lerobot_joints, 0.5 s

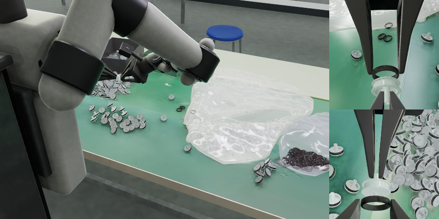R joints -44 29 -61 -80 14 -12 -49, 460 62 136, -6 82 -56, 93 25 26, 23. L joints -14 61 -36 -102 24 -22 -39, 450 103 133, 31 -90 -32, -94 -22 -27, 4. Camera -441 -506 692, 76 34 -55, 41 -91 0
{"right_j1.pos": -44.4, "right_j2.pos": 28.8, "right_j3.pos": -60.8, "right_j4.pos": -79.8, "right_j5.pos": 14.1, "right_j6.pos": -12.2, "right_j7.pos": -48.9, "right_grip.pos": 25, "left_j1.pos": -14.1, "left_j2.pos": 60.6, "left_j3.pos": -36.1, "left_j4.pos": -102.1, "left_j5.pos": 23.8, "left_j6.pos": -22.1, "left_j7.pos": -38.7, "left_grip.pos": 5}

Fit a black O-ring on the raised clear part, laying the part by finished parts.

{"right_j1.pos": -44.4, "right_j2.pos": 27.7, "right_j3.pos": -61.5, "right_j4.pos": -80.4, "right_j5.pos": 13.6, "right_j6.pos": -11.1, "right_j7.pos": -47.9, "right_grip.pos": 14, "left_j1.pos": -14.1, "left_j2.pos": 60.5, "left_j3.pos": -36.1, "left_j4.pos": -102.2, "left_j5.pos": 23.8, "left_j6.pos": -22.2, "left_j7.pos": -38.7, "left_grip.pos": 0}
